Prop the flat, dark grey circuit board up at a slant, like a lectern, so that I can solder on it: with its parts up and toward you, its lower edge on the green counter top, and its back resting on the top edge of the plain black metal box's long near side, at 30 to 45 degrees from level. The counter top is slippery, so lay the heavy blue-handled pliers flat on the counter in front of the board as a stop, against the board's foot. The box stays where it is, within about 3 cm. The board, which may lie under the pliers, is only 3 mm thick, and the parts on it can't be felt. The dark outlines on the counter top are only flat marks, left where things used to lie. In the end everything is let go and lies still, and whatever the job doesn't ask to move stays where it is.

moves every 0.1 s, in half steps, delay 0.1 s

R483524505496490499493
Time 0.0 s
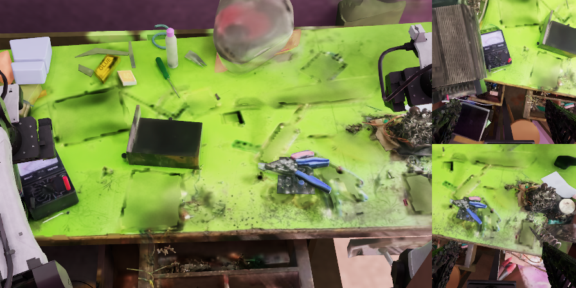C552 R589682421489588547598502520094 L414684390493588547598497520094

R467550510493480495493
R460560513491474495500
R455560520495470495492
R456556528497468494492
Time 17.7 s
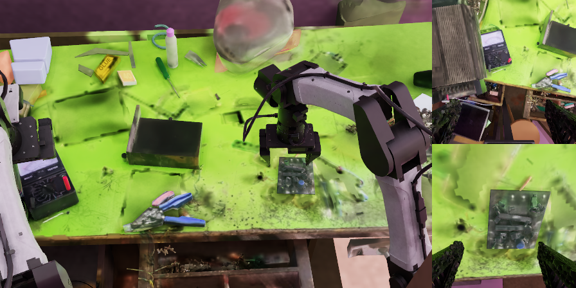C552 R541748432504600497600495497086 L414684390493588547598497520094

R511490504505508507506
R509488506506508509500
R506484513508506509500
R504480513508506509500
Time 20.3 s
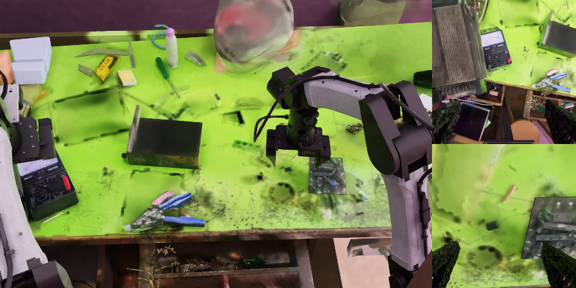C552 R545752434501600499600499492093 L414684390493588547598497520094

R567502500
R552504495
R538508495
R531512492
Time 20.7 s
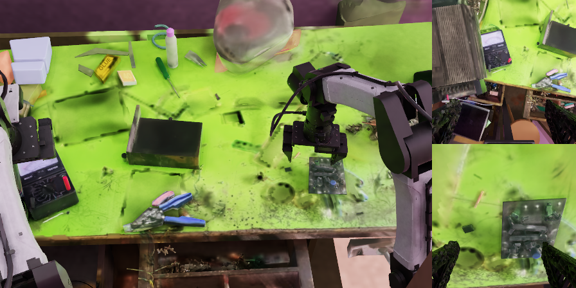C552 R555751435501600499599499489093 L414684390493588547598497520094

R531514492
R530512497
R525510502504498499500
R518510501
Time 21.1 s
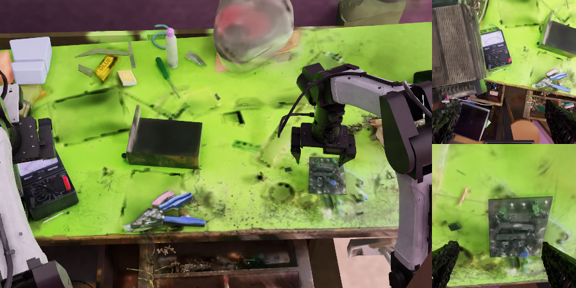C552 R559751434501600498599499490093 L414684390493588547598497520094

R518512499
R520512498
R522512500
R516512501
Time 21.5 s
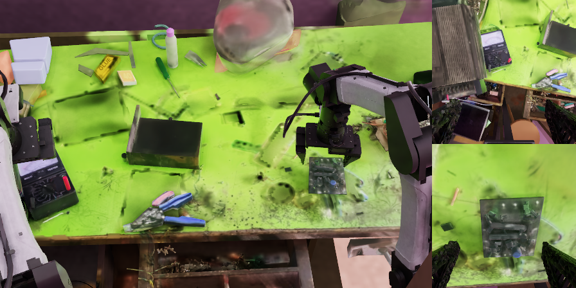C552 R562751434501600498599499490093 L414684390493588547598497520094

R508512501
R504512499
R502512500
R502512500
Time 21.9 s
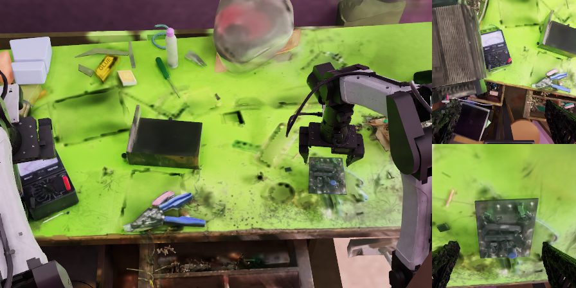C552 R563751434501600498600499490093 L414684390493588547598497520094

R502512500
R502510500
R500504500
hold
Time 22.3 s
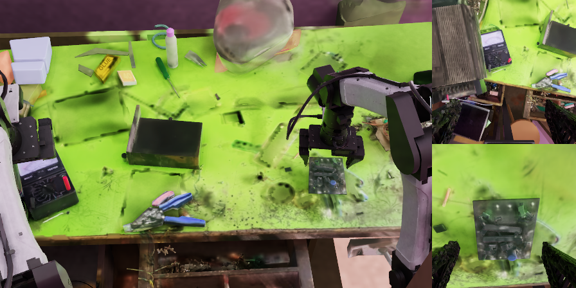C552 R563752434501600498600499491093 L414684390493588547598497520094

hold
hold
hold
hold
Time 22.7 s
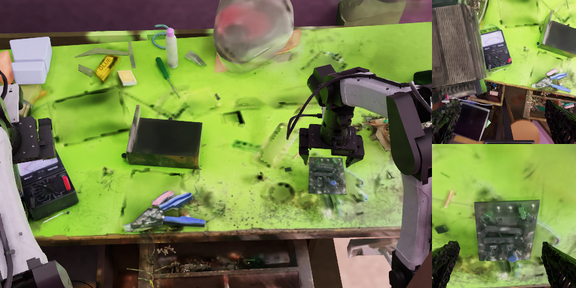C552 R563752434500600500600500491093 L414684390493588547598497520094

hold
R507508503
R509516505
R507516505
R509520505
R509524505
R511528504
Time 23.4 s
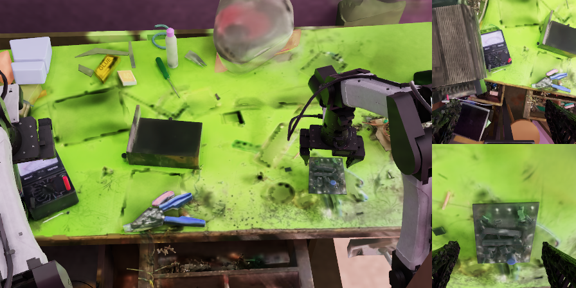C552 R564753435500600500600500491093 L414684390493588547598497520094

R509526503
R506528501
R506532497
R505532495
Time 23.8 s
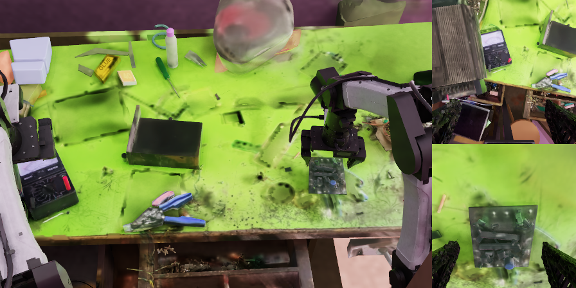C552 R564754435500600501600500491093 L414684390493588547598497520094

R505528495
R504524497
R504520499
R504520499
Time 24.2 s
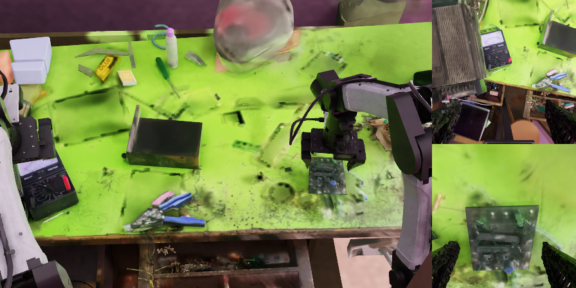C552 R564755435500600502600501491093 L414684390493588547598497520094

R504520497494500499500
R504520497494500499500
R504520497494500499500
R502518498
R500514498
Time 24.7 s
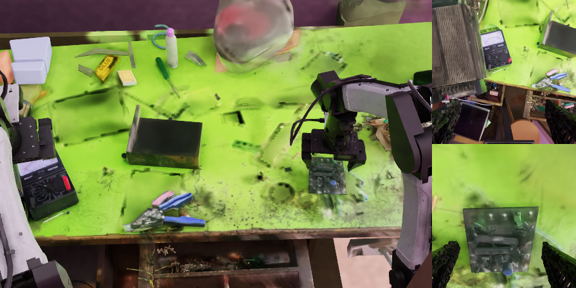C552 R565757434500600500600500492093 L414684390493588547598497520094

R498504500
hold
R498498502
R498498502
R498498502
R498498502
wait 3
R500498502
R497502507
R496508511
R496514511
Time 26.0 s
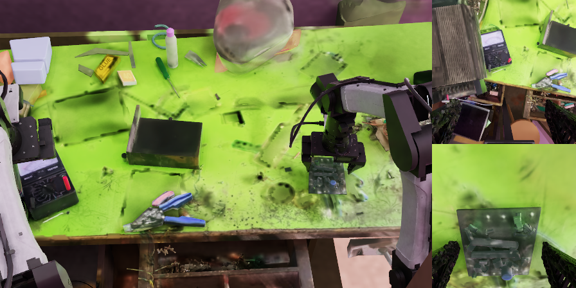C552 R565758434501600499600499492093 L414684390493588547598497520094

R495516509
R497514505
R498512500
R500512498
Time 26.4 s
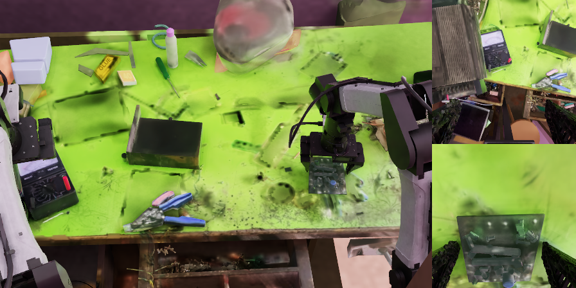C552 R565760435500600499600500492093 L414684390493588547598497520094

R499512496
R501512494
R501512494
R501512494498500500491
R501512494498500500491
R501512492498500498482
R502512489498500498485
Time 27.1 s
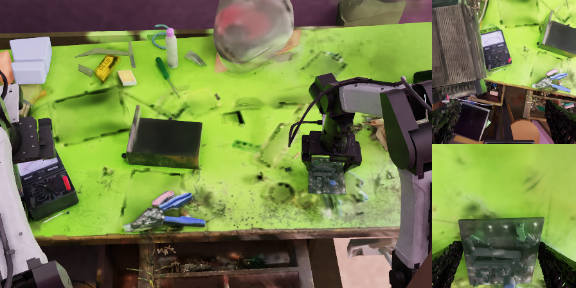C552 R564760436500600500600500492084 L414684390493588547598497520094

R504512489496500499488
R504512487496500499491
R504512487496500499491
R504498487
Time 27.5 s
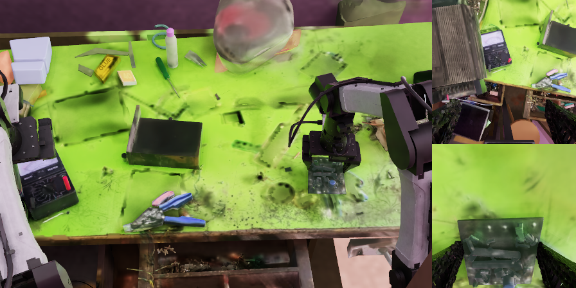C552 R564760436500600500600500492082 L414684390493588547598497520094

R504484487
R502462487
R503440491
R503410491
R499382496
R500394500
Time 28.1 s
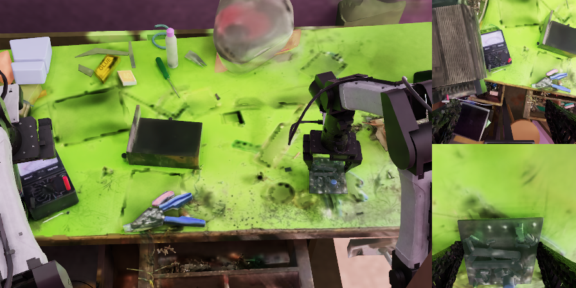C552 R565757435501600497600499492082 L414684390493588547598497520094

R501414494
R502438487
R502450489
R501450496
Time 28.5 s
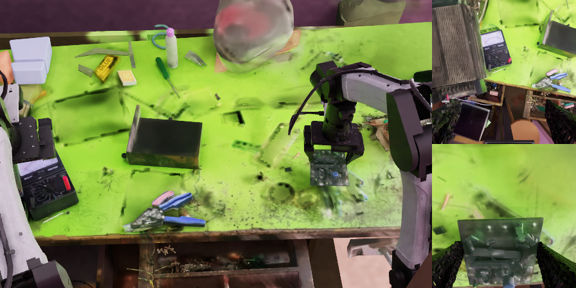C552 R564751435501600497600499492082 L414684390493588547598497520094

R500450498
R498454502506500501490
R498466502506500501490
R500486500
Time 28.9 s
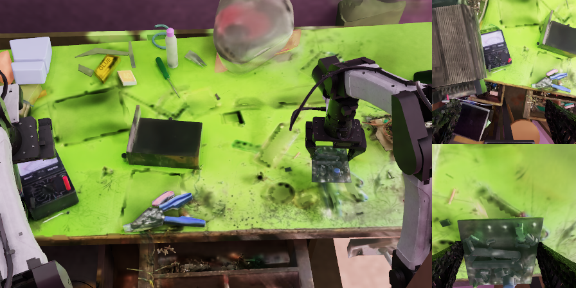C552 R564746435500600499600500492082 L414684390493588547598497520094

hold
R502506498
R502506500
R502506500
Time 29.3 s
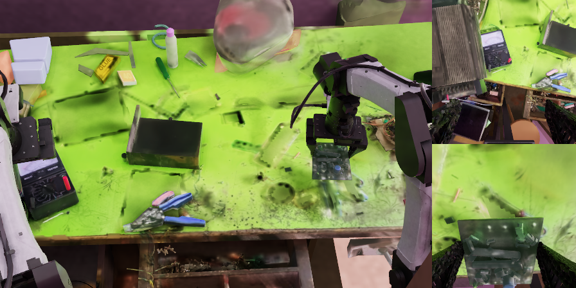C552 R565744435500600499600500492082 L414684390493588547598497520094

R502506502
R500506500
R500506500
R502506500
R502506502
R502506502
R500506500
R472500501506500499490
R441496500512502500490
R417492501518502499490
R401488503522504500490
R404484509525508502490
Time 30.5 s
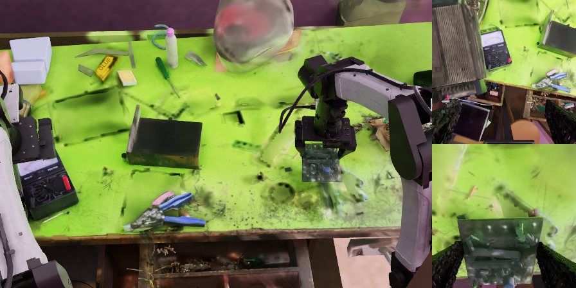C552 R556744434502600503600498494082 L414684390493588547598497520094

R409480516527512501490
R408476522529512503490
R405474527531512503490
R403478525529512503490
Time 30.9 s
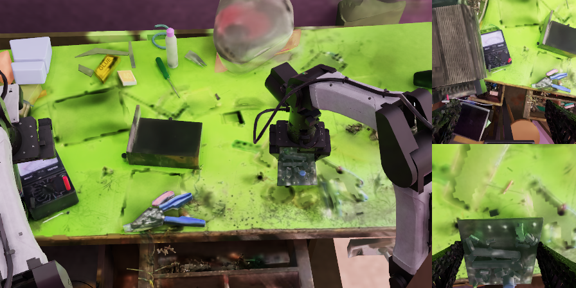C552 R543742432503599512600498494082 L414684390493588547598497520094

R403484525529512501490
R403492523527512501490
R405494523526512499490
R404492521527510501490
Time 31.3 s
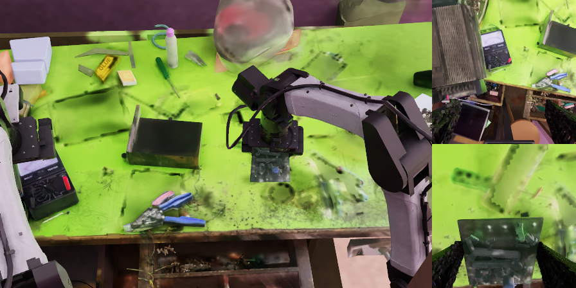C552 R528739432503597524600498493082 L414684390493588547598497520094

R402488521527510501490
R406488519527510501490
R406492519526510499490
R409498514526510497490
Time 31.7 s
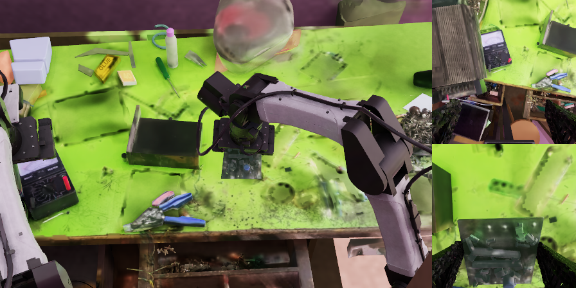C552 R512736434502593536600501492082 L414684390493588547598497520094

R411500514524510498490
R416508509524510496490
R418512508524510496490
R426518507523510494490
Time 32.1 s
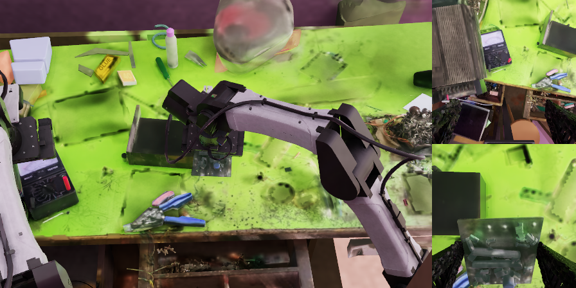C552 R496735435502589546600503491082 L414684390493588547598497520094

R448518505517510495490
R460520505515508493490
R469518508515508493490
R467518510515508495490
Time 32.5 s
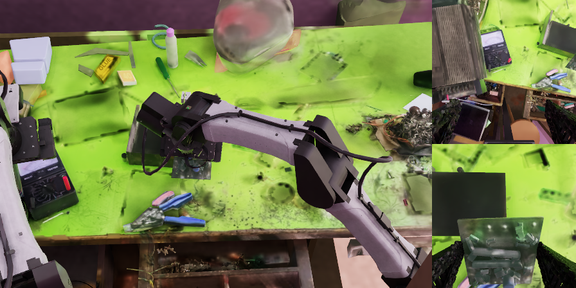C552 R486737435503585553599503489082 L414684390493588547598497520094

R470522503513506496490
R474522501509504494490
R478520502509504494490
R480518503509504496490
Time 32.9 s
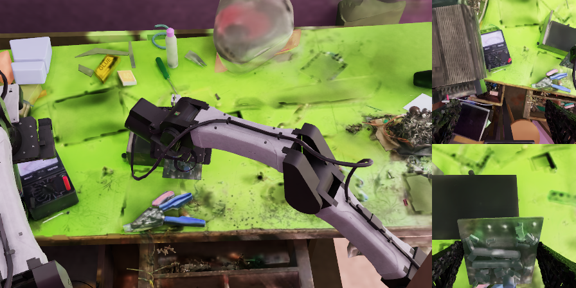C552 R481738435504582557599504488082 L414684390493588547598497520094

R486520500507504495490
R484520501507504495490
R482520501508504497490
R490520500507504495490
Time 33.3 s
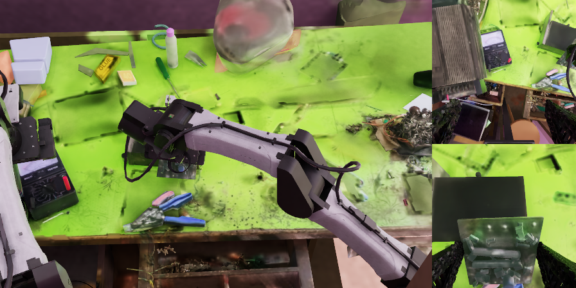C552 R478738436504581559599504488082 L414684390493588547598497520094

R497520496505504495490
R498516498505502495490
R498516500503502495490
R498516500503502495490
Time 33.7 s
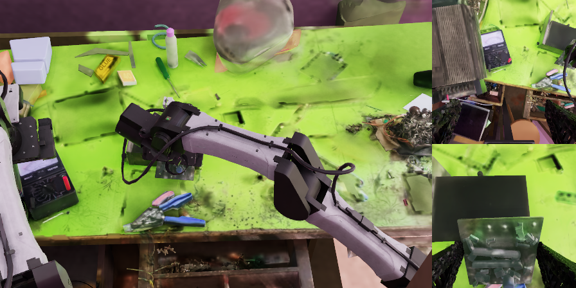C552 R478739436505580560599504487082 L414684390493588547598497520094

R496516501
R498516500
R498512498
hold
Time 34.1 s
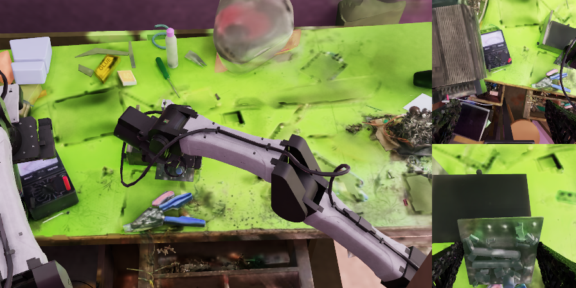C552 R478741436506579560599502487082 L414684390493588547598497520094

hold
R500496502
hold
hold
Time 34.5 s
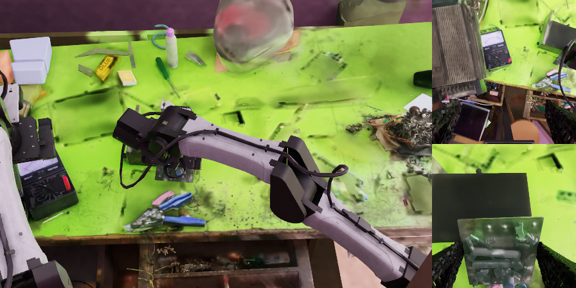C552 R477741436507579561599502486082 L414684390493588547598497520094

hold
R498510500500500502490
R494520499501498504490
R495530495
R493524493501498506490
R483502495504498513490
R487500494502498514490
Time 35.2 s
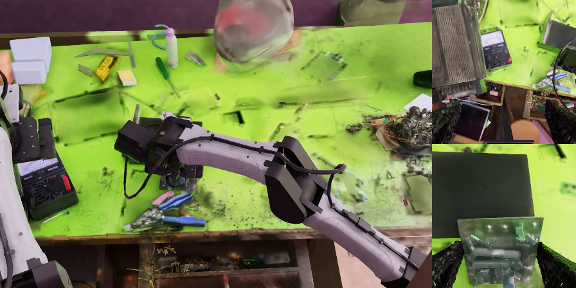C552 R479748434510579560599498487082 L414684390493588547598497520094

R488502492502498512490
R490504488500498510490
R490504488499498508490
R492504487497498507490
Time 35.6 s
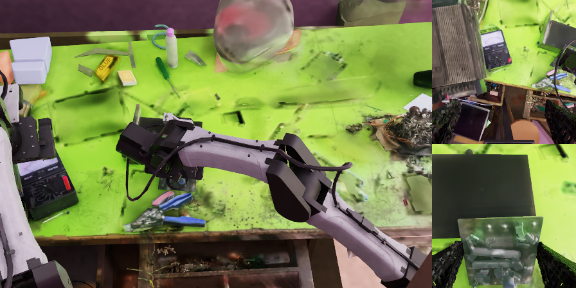C552 R478749435508578562599501486082 L414684390493588547598497520094

R492502487497498505490
R494502489497496505490
R494502489497496505514
R494502489495496505513
